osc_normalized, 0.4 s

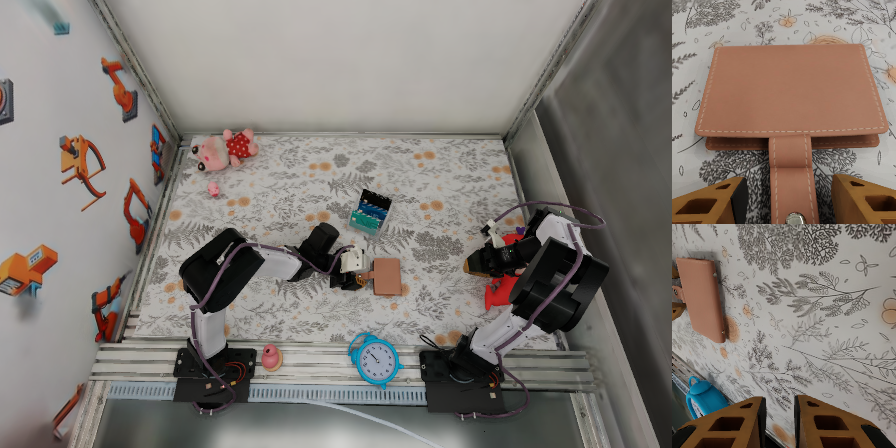R 226 -343 84, -1 65 -76, 0 -76 -65, 14. L 237 -68 17, -1 -82 -58, -100 1 0, 40. Camera -118 -12 946, 48 2 -87, 2 -100 -1

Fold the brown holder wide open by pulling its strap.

[0.000, 0.000, 0.000, 0.000, 0.000, 0.000, 0.73, 0.001, 0.002, 0.002, -0.003, -0.005, -0.004, 0.24]
